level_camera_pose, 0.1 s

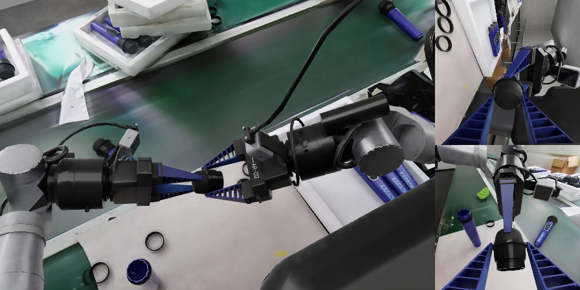R -17 538 245, -94 30 -13, -14 1 99, 53. L -42 539 242, 97 20 15, 20 -98 3, 43. Camera 751, 0 86 51, 100 0 0
R496635311406530487486501599053 L489635310597520515520402503043

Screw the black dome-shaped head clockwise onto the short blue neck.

R496634311406530487486501599072 L490635310597520515520402503000
